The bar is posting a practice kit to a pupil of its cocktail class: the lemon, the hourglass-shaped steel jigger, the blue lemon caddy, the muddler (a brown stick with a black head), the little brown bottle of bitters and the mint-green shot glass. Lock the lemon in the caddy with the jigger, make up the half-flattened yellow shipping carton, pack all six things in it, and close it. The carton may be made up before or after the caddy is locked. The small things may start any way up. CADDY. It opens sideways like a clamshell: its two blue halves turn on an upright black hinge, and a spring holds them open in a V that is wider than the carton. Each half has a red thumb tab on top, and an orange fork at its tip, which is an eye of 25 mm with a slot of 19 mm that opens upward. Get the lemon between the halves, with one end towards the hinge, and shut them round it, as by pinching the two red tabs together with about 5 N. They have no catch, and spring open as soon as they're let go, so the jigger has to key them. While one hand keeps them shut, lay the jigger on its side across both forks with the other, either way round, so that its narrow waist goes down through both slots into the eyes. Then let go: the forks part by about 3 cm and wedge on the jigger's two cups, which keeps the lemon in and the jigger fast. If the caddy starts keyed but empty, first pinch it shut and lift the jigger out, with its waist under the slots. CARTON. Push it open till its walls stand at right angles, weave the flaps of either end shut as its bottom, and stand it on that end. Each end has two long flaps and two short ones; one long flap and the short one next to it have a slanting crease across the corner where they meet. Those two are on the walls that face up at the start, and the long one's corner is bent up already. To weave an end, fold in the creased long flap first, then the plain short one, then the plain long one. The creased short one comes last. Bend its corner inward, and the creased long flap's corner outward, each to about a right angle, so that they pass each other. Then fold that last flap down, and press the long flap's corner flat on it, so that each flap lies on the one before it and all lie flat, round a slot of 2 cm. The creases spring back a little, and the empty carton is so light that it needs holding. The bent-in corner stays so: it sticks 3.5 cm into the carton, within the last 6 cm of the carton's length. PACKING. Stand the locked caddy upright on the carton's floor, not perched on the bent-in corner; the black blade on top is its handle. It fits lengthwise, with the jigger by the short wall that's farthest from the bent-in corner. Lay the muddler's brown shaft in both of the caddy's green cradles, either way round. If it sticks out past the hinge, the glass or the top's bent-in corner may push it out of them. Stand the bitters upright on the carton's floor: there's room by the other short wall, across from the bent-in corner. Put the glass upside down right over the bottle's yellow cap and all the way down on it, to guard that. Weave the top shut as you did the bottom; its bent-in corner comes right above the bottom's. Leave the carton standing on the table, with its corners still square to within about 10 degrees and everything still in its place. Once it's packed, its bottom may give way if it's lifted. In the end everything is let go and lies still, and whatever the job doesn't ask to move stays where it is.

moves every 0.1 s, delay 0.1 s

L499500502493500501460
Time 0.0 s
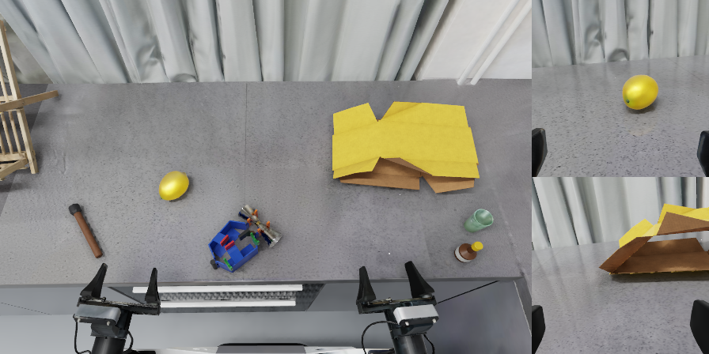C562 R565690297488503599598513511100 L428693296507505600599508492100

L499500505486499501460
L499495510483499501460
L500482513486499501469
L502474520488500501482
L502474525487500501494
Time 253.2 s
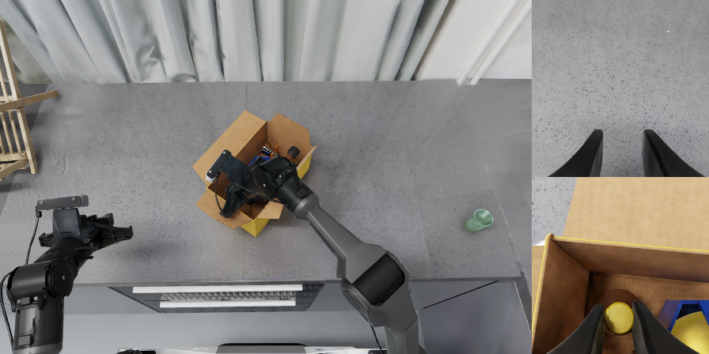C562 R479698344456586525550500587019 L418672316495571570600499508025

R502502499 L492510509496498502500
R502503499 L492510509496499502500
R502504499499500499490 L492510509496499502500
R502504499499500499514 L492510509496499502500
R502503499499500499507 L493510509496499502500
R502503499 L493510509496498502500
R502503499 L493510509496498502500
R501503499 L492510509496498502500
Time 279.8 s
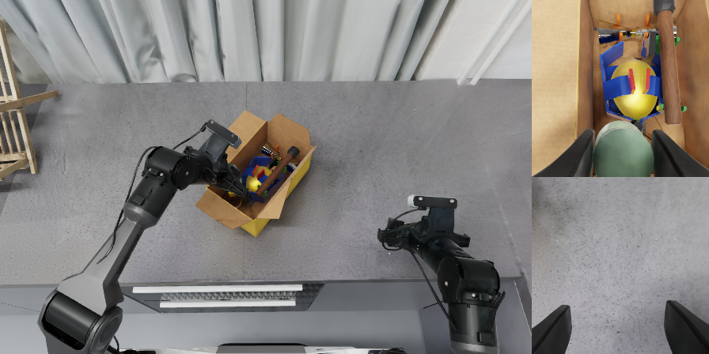C562 R574674315500576565600504495063 L483677346535584542578500437036

R515495515506503494500 L496488495
R515496516506503494500 L496488496
R515496516506503494500 L496489495
R515495515506503494500 L496488495
R515495515506503494500 L496489495
R515496516506503494500 L496489495
R515496516506503494500 L496488495
R515495515506503494500 L496489495
R515495515506503494500 L496489495
R515496516506503494500 L496488496
R515496515506503494500 L494487492502502500500
R515496515506503494500 L492485490501502501500
R515495516506503494500 L492489490500502501500
R515495516506503494500 L493492491499501500500
R515495515506503494500 L493494493
R515495516506503494500 L494497493499501500500
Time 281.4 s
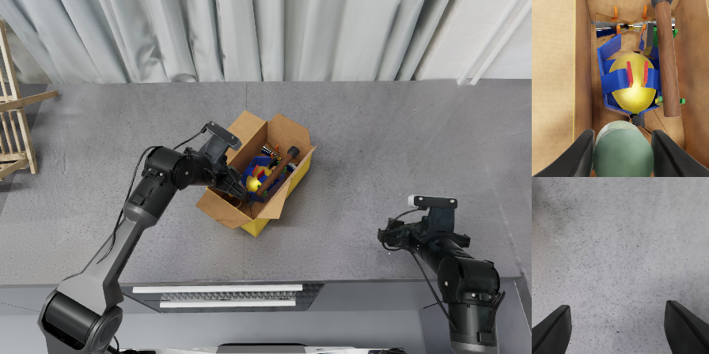C562 R574674315501576565600504495063 L482678345534585540577500436036

R515495516506503494500 L494500493
R515495515506503494500 L494500493499500501500
R515495516506503494500 L495505494
R515495516506503494500 L496507495499500501500
R515495515506503494500 L496511496
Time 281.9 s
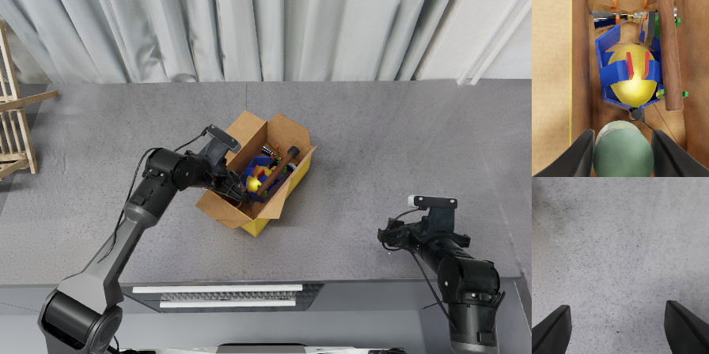C562 R574674315501576565600504495063 L482681344533586538576499436036

R515495516506503494500 L497512497
R515495516506503494500 L498512497
R515495516506503494500 L498512497
R515495515506503494500 L499509497
R515495515506503494500 L499506496
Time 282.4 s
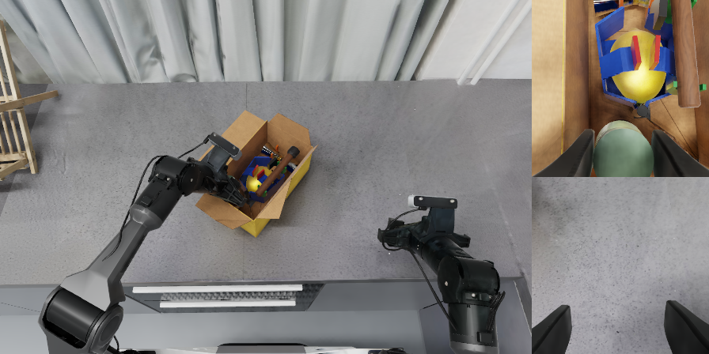C562 R574674315501576565600503494063 L481689344532587537577499436036

R512496514505503495500 L500504496
R511496513505502496500 L500504495
R510496513505502496500 L500504495
R510496513505502496500 L500504495
R509496513505502497500 L499501495
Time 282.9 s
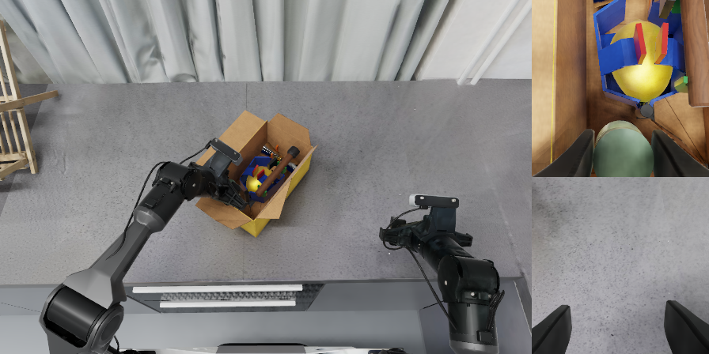C562 R575674315503576565600502494063 L481694344532587537577499436036

R509496513505502497500 L500500496500501499500
R509496513505502496500 L501499497
R509496513505502496500 L501498497
R509496513505502496500 L500498498
R509496513505501496500 L500500498500500499500
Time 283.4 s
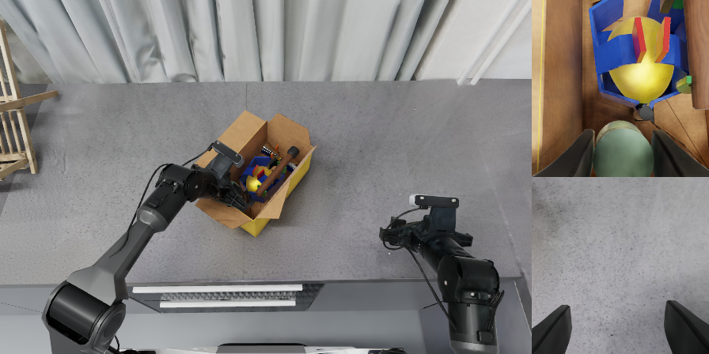C562 R575674315503576565600502493063 L482697345532587537577498436036

R509496513505501497500 L499499497
R509496513505501497500 L498498496
R509496513505502496500 L498498496
R508496513505502496500 L498498496
R507496513505501497500 L498498496
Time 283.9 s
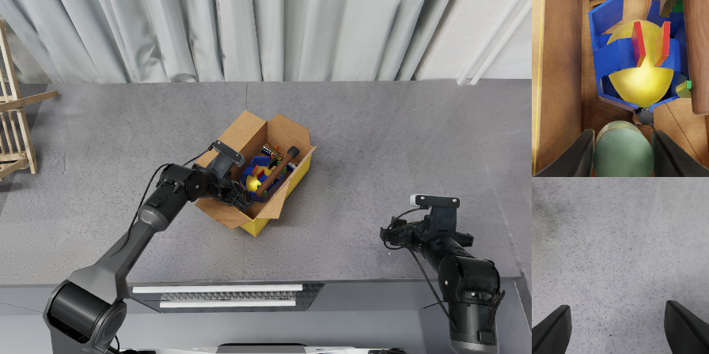C562 R575674315503576565600502493063 L482697345533587537577498436036

R508496513505501497500 L498498496
R509496513505501497500 L498498496
R509496513505502496500 L498498496
R508496513505502496500 L498498496
R507496513505501497500 L498498496
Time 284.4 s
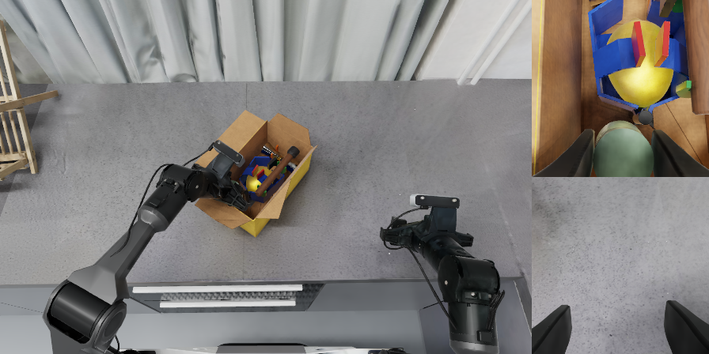C562 R575674315503576565600502493063 L483697345533587537577498436036

R508496513505501497500 L498499497
R509496513505501497500 L498499498
R509496513505502496500 L498499498
R509496513505502496500 L498499499
R508496513505501497500 L499499499
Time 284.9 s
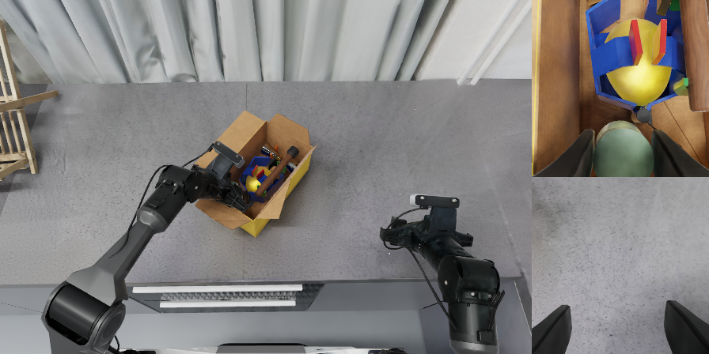C562 R575674315503576565600502493063 L482697345533587537577498436036

R508496513505501497500
R508496513505501497500
R509496513505502497500
R509496513505502496500
R509496513505502496500
R508496513505501497500
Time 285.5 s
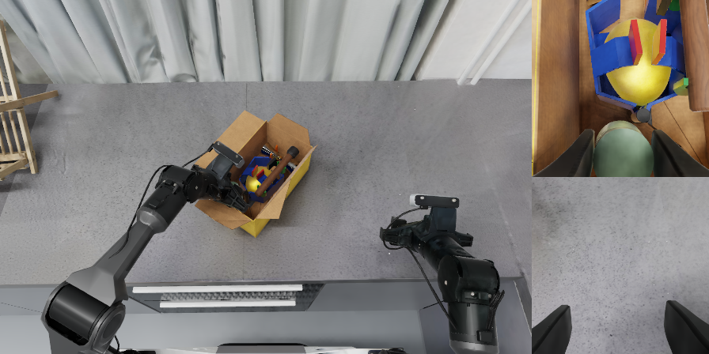C562 R575674315503576565600502493063 L482697345533587537577498436036

R508496513505501497500
R508496513505501497500
R509496513505502497500
R509496513505502496500
R509496513505502496500
R503490518508500495495 L499500500
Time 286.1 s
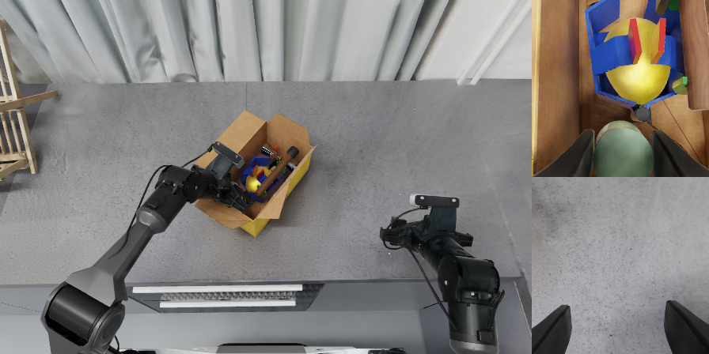C562 R575674315503576565600502493063 L482697344533587537577498436036

R498484524510499494495 L498501499
R487479522510497494490 L499501499500500501514
R478476518509495494490 L499501500500500501507
R470474513508494495490
R466476510507493495490 L499502501
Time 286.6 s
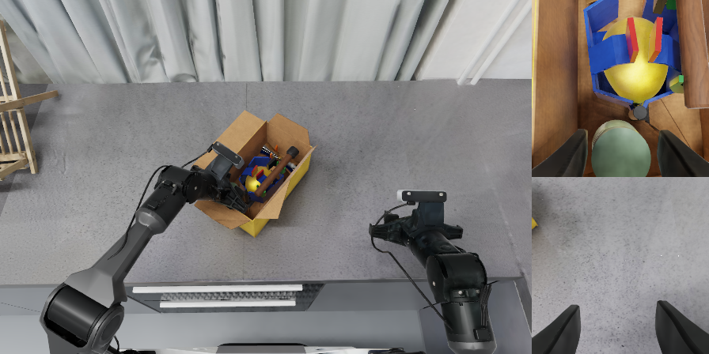C562 R568670318501573569600499499049 L482696344533587536577498436045

R462478509508492496490 L499488501
R459479509509490496490 L499473500
R453480508511488497490 L500456506502503497500
R447482508512485497490 L502444514505506493500
R437484506513482498490 L504448525510512488495
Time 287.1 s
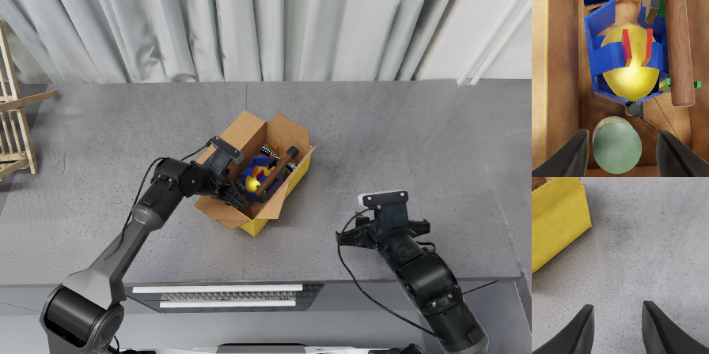C562 R546664315489570570598497518028 L482686344536586535575496434044

R428485505513479499490 L508458533513517483495
R418486503515478501490 L509477535514517483490
R411486502516477502490 L510488535514515484490
R412498501516477504491 L509495532514510486490
R414509499516475505493 L509498530513507488490
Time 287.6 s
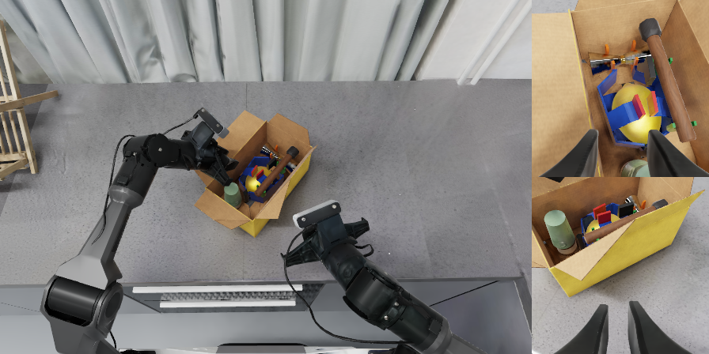C562 R514665311468565569589496546009 L482677356558572538559494420028

R428520498513477505495 L508500527512504489490
R441526496510479505495 L506503524510503491490
R454523496508482505500 L505501516507501493490
R460519496506484505500 L505497510504500494492
R466514496506486505500 L505493505502499495493
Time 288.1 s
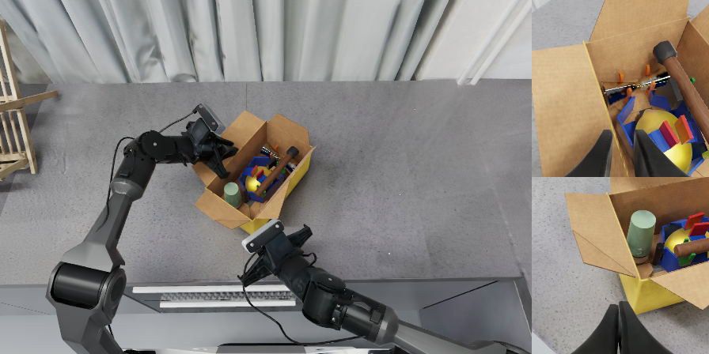C562 R495679308452561562578498563000 L483680364564564542555500416011

R469511496505488505505 L505493503501499495495
R478502497506490504500 L505493503501499496495
R485494498506492504500 L505493503501499496500
R490489499506494503500 L505493503501499496500
R491488500507494503500 L505493503501499496500
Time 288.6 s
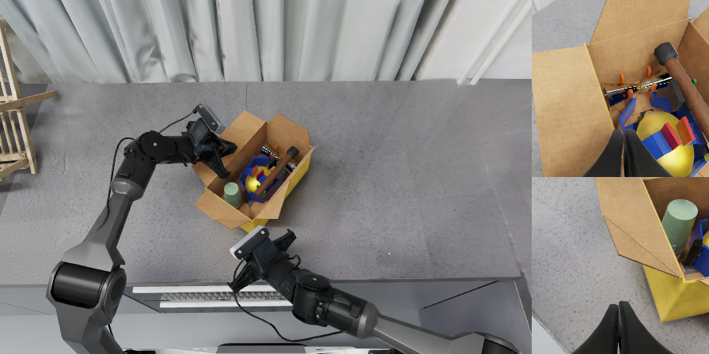C562 R488686307446561558574501568000 L483680364565563542555500416000

R492489500507494503500 L505493503501499496500
R492488500506494503500 L505493503501499496505
R492489499506494502500 L505493503501499496500
R492489500506495502500 L504494502501500496500
R492488500506495503500 L504495502501500497500
